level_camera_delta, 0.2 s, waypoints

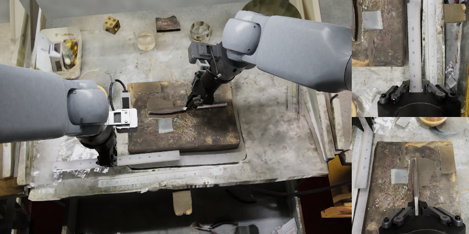R 1 794 405, -41 91 -5, -10 1 100, 9. L -187 798 260, 0 100 0, 9 0 -100, 26. Camera 843, -4 90 43, 100 4 0

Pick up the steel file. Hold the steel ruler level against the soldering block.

R500501499500500500491 L500504502500500500474
